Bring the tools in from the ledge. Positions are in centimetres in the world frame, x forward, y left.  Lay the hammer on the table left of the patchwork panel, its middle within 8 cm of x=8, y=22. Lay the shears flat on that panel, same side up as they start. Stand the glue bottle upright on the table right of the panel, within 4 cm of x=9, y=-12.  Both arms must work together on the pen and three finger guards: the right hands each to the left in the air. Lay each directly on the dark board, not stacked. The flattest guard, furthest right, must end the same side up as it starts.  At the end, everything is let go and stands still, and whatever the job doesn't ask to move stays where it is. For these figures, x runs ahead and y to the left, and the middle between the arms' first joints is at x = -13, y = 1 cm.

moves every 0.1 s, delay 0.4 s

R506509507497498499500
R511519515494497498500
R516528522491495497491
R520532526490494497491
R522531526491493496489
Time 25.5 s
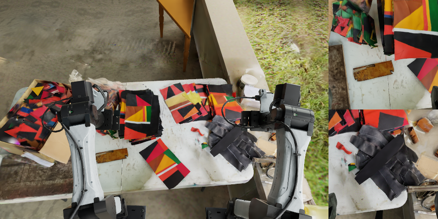C557 R581669345501588548600501496098 L443671349502590545600499498098

R522528525491493495494
R522526525492493495492
R522525526492493495494
R523523526493493494491
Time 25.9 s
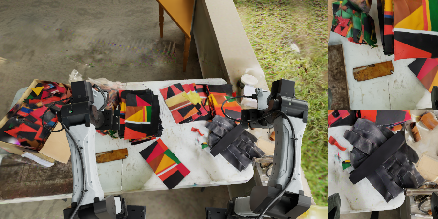C557 R585679353500593537600500501087 L443671349502590545600499498098

R523522526493492494494
R523523525493492494492
R524524525492493495494
R524525524491493495491
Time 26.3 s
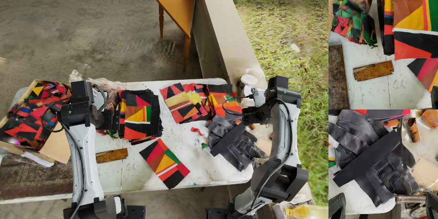C557 R591690360501597525600497507077 L443671349502590545600499498098

R524525524491493495494
R523526521490493495492
R522526519489493496494
R522527517488493496492
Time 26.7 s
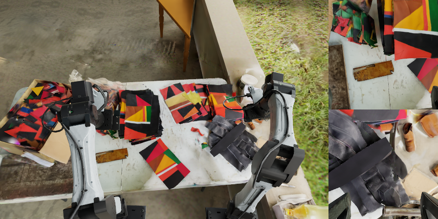C557 R597699369503598517599494515067 L443671349502590545600499498098

R520527515487493497494
R515520506489495498500
R512517502490496498494
R511514499490496498495
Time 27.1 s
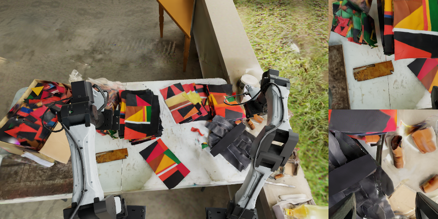C557 R602707378506599511597491521058 L443671349502590545600499498098

R511513502491496498500
R510515501491497499500
R506513494492498500500
R504511492492498500500
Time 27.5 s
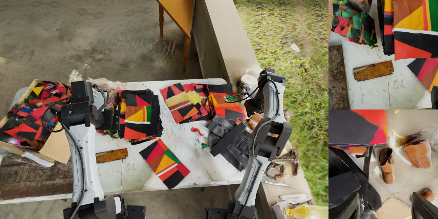C557 R606715384509599504596490526051 L443671349502590545600499498098

R503509492493498501500
R503511494494499501500
R503513494494499501500
R504513494494499500500
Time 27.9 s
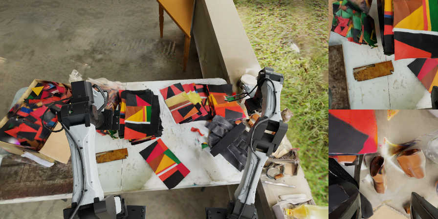C557 R609718387511599501595489529050 L443671349502590545600499498098

R504513495494499500500
R504512495495499500500
R503508495495499501500
R503504495496499501500
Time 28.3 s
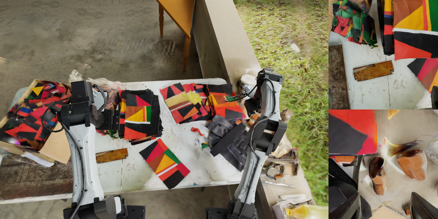C557 R609720388511599499595489530050 L443671349502590545600499498098

R502504494496499501500
R502505492496499501500
R501505491496500501500
R501505492496500501500
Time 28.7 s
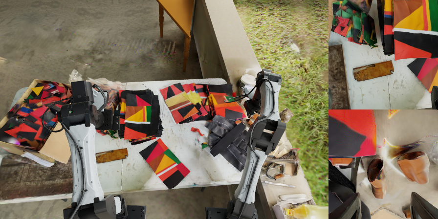C557 R610722388512599498595489530050 L443671349502590545600499498098

R500503494497500501500
R500501496
hold
hold
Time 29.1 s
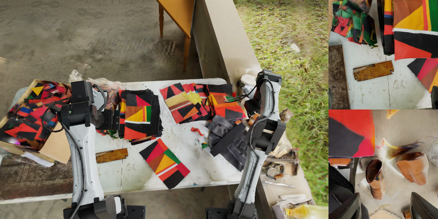C557 R610723388511599497595490531050 L443671349502590545600499498098

hold
hold
R500512498496497501494
R499521495493494501494
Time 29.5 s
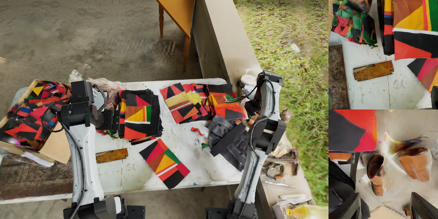C557 R610723386511599495595491531050 L443671349502590545600499498098

R499519495493494501500
R499519496495495501500
R499516498496497501500
R499513499498498501500
R500513502
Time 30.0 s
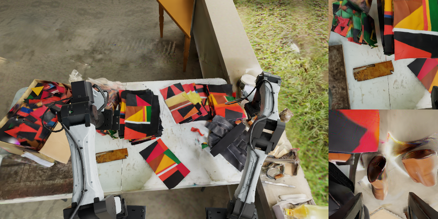C557 R610727385510599491594494534045 L443671349502590545600499498098

R500512502
R500511503
R501506504
R501503506503500499500
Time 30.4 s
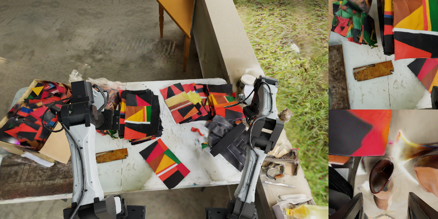C557 R610733384509599485593497537045 L443671349502590545600499498098

R501502506504500499500
R501504505503500499500
R501505504
R501501504503500499500
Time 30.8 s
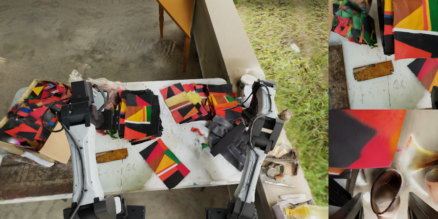C557 R610737383508598484593498538045 L443671349502590545600499498098

R501501505503500499500
R501501504503500499500
R501501505
R501501504
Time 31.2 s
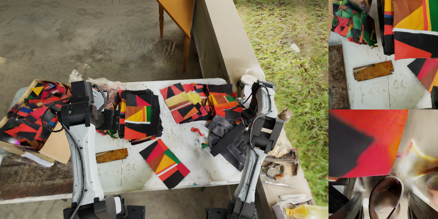C557 R610738383509598484593498538045 L443671349502590545600499498098

R501501505
R501501504
R501501505
R501501505502500499495
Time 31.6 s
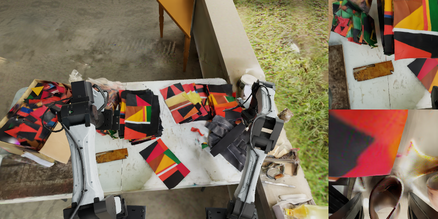C557 R610738383509598484593498538045 L443671349502590545600499498098

R501501504502500499495
R501501505503500499492
R501501504502500499492
R501501503502500499492
R502500504502500498492
R502500504502500498492
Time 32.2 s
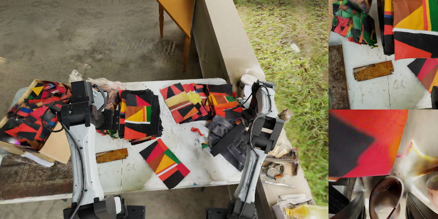C557 R610738383508598484593498538038 L443671349502590545600499498098

R502501504502500498492
R502500504502500499492
R502500504502500499492
R502500504501500499492
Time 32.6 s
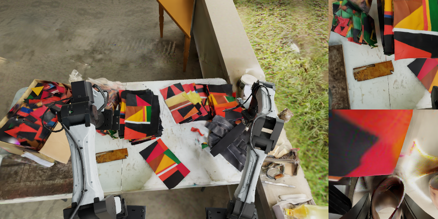C557 R610738383508598484593498538028 L443671349502590545600499498098

R502500504502500499495
R502500504502500499506
R502500504
R502500504
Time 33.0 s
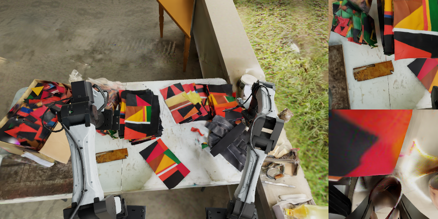C557 R610738383508598485593498538024 L443671349502590545600499498098

R502500504
R502500503
R502500503
R502500503
R502500503
R501500503
R502487503503500498500 L506504499502503499500
R502473504504500498500 L512507498504506498500
R500460503506501497500 L518509497506508497495
R497447502507501497500 L523505498510510496495
R483446492504505499500 L525502500512512496494
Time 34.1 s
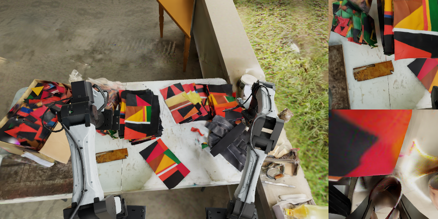C557 R610738383508598485593498538023 L443671349502590544600499498098

R471445487503509500500 L525503502512512496500
R461452481501514501500 L525503503512512496495
R450463479499516502500 L525503504512512495500
R446474477498518503500 L525502503513512495495
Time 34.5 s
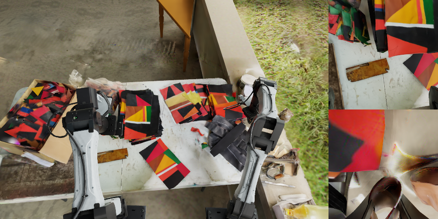C557 R611734386511599490593493537023 L448677347507589545600496493093

R447480476498520503500 L525502503513512495500
R449481477499521504500 L526502503513513495500
R450479480501522503500 L526501503513513495500
R450478482502522503500 L526501504513513495494
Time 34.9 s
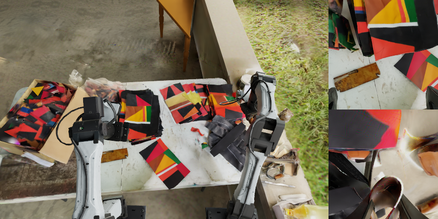C557 R603724383512599492596491527023 L454681346515586550598493482087

R449478482502522503500 L526501503513512495494
R449479482502522503500 L526501503513512494494
R450480481502522504500 L526501503513512494500
R451481480502522504500 L525500503513512494495
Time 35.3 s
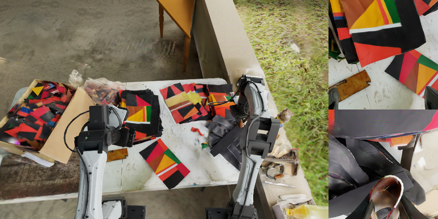C557 R589723377509599487599492511023 L461685345523581554595491471084

R451481480501523504500 L526500503514513494500
R451480481501523503500 L526499502514513494495
R450481480501523503500 L527499502514513495500
R450481479500522503500 L527498502514513494500
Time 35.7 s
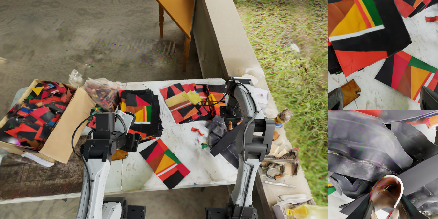C557 R575721373506599486600493494023 L468690344532576556592490461076

R451481478500522504500 L526499502514512494500
R453481479500523504500 L526499502514512494494
R453482477500523504500 L526498502514512494494
R453482477499523503500 L526497502514512494494
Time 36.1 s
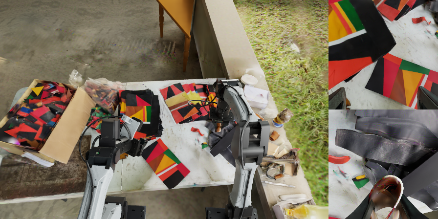C557 R561719369503599487597494476023 L475694343542570558586490451071

R453482477499523503500 L526497502514512493500
R454482477499523503500 L527497501514512493495
R455482476499523503500 L527496501514512493500
R455481477499523503500 L527495501514512493495
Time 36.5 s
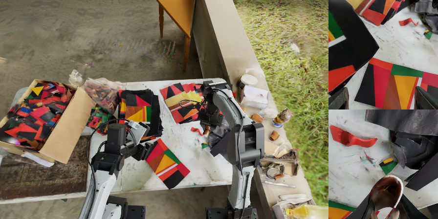C557 R547718364499599487591496459023 L481698342550565558580490441065

R457481477499522503500 L525494501514512493500
R470483481499517503500 L519491502512509494500
R474483482499516503500 L517491502512508494500
R478484483499515502500 L517491502511508495500
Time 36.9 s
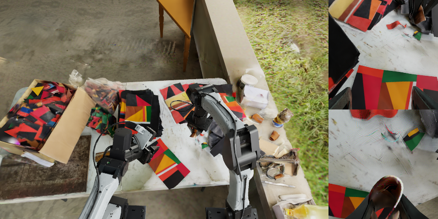C557 R533716360496599488582497443023 L488703341559559556573492432059

R478484483499513502500 L516494500510508495500
R479485482498511502500 L515493500509507496500
R482484484499510502500 L512493501508506496500
R486484486499509502500 L511492501507506496500
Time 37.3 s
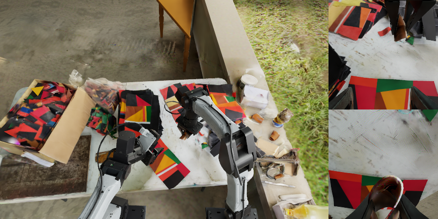C557 R522715357492599489573498431023 L493704341565553555568494427057

R488484487499507502500 L509493501506505497500
R489484487499506502500 L509494500506505497500
R489483487499506502500 L509494499506505497500
R488483487499506502500 L509495499505505497500
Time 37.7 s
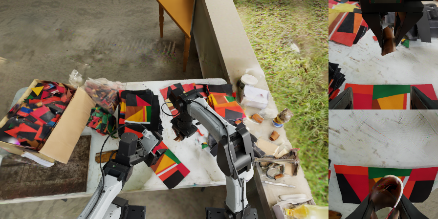C557 R516715354491599490566498425023 L496705341568549554564496423057

R490483488500505502500 L508494499505504498500
R493483490500503502500 L506494499505504498500
R495483491 L505494499504503498500
R497483491 L504494500504503498500
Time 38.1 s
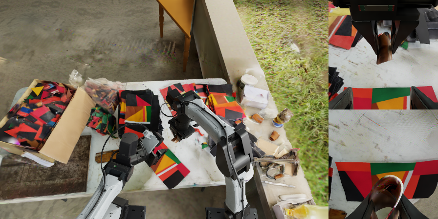C557 R513715353490599489562498421023 L497705341570547554562497422057

R497483491 L504494500504503498500
R497483491 L504494500504503498500
R498484492 L503495500503502499500
R499488493 L502496500
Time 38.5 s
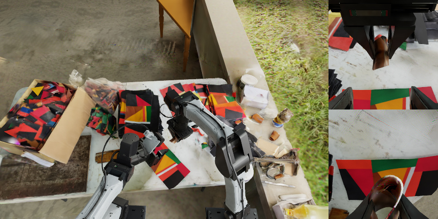C557 R512715353490599490560498420023 L498705341571547553562497421057

R501494495 L501498500
R501500497 L501498500
R501502499
R500502500
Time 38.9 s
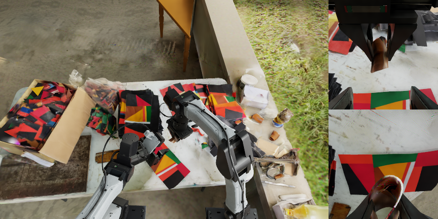C557 R511711351488599491560500420023 L498704341572544553560498420057

R500502501
R500502501
R500502501
R499502501
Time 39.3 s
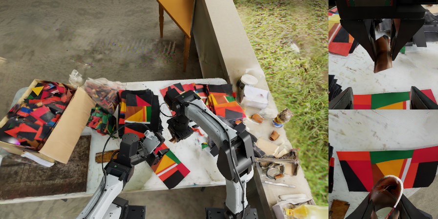C557 R512710350488599490560499420023 L499704341572544553560499420057

R499502501
R499502501
R499502501
R499502501
R499502501
R499502501
R500502501
R500502501
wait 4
L507503505
L513506509
L518508515
L519506520502498498500
L517502521504497498500
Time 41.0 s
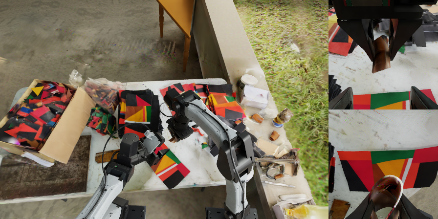C557 R511710350488599490560499420023 L499704341573544553559499420057

L517497521505496497500
L511493517505496497500
L505491514505496497500
L501490510504497497500
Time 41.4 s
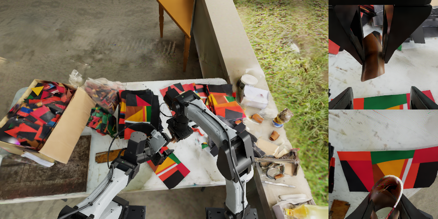C557 R511711350488599490560499420023 L505710343573548549557497418057

L500492508503498498500
L500494507502498498500
L500495506502498498500
L499497505501498499495
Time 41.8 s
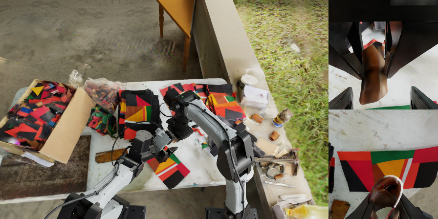C557 R511711350488599490560499420023 L508710346573546551558498419057

L499499503501499499495
L499500502500499500492
L500501501500500500492
L499502500500500500492
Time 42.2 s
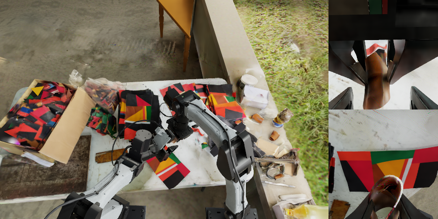C557 R511711350488599490560499420023 L508709347573544552559499419056

L499501500500500500492
L499501499500500500492
L499501499500500500492
L499501499500500500492
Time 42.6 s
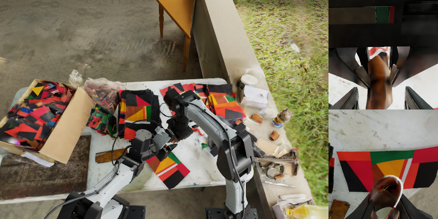C557 R511711350488599490560499420023 L508709347573543553559499419045

L499501499500500500492
L499501499500500500492
L499501499500500500492
L500501499500500500492
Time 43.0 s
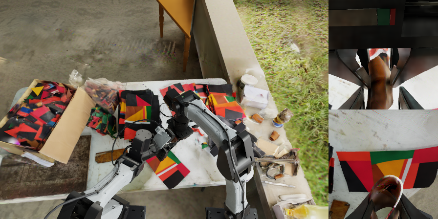C557 R511711350488599490560499420023 L509708348573543553559499419032

L500501499500500500492
L500501499500500500492
L500501499499500500495
L500501499500500500495
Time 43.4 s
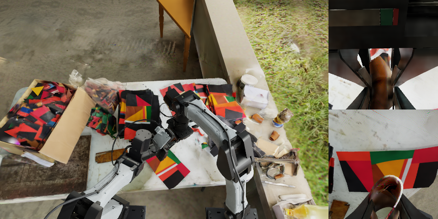C557 R511711350488599490560499420023 L508708348573543553559499419024

R500500500500500500524 L500501499500500500506
R500500500500500500524
R500500500500500500515
hold
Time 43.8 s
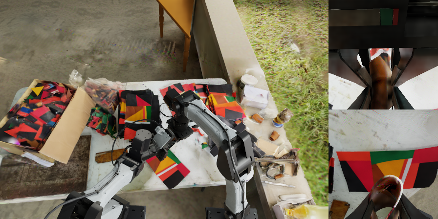C557 R511711350488599490560499420023 L508708348573543553559499419023

hold
hold
R507498505 L489498492
R514497510 L478495485
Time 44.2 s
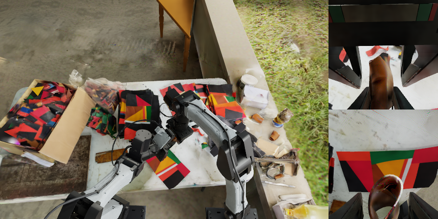C557 R511711350488599490560499420046 L508709348573543553559499419023

R521495514 L466496483498496502500
R526492517 L462500483495494503500
R527491517501496500500 L460509486490490506500
R526492514501492499500 L458515488487488507500
R527494512501489498500 L458517491486485507500
R529496511501487498500 L456514494487483507500
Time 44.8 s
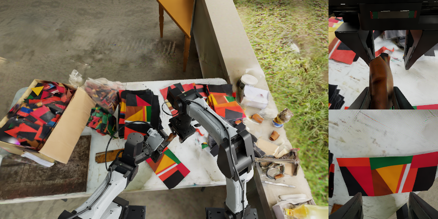C557 R515711353488599489559498419046 L501703346570539559564501423023

R531497510501486497500 L456509495488482506500
R532497510502485497500 L455505497490482506500
R531498510502484497500 L455502496491483506500
R531498511502483497500 L456503494492484506500
